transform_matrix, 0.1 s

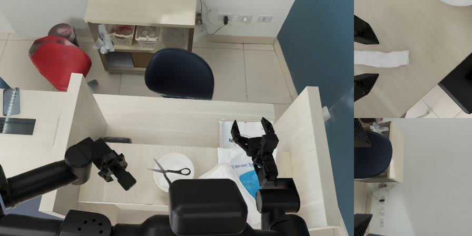R 480 -214 403, 96 17 -24, 17 -99 -3, 103. L 267 286 278, 0 0 -100, -72 69 0, 52. Camera -2 58 1432, 41 0 -91, 5 -100 2
right matrix: 0.245 0.166 0.955 0.480 0.015 -0.986 0.168 -0.214 0.969 -0.026 -0.244 0.403; gripper: 0.103
left matrix: -0.694 -0.720 0.000 0.267 -0.720 0.694 0.003 0.286 -0.002 0.002 -1.000 0.278; gripper: 0.052

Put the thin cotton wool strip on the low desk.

left matrix: -0.693 -0.721 -0.003 0.267 -0.721 0.693 0.004 0.286 -0.001 0.005 -1.000 0.271; gripper: 0.050
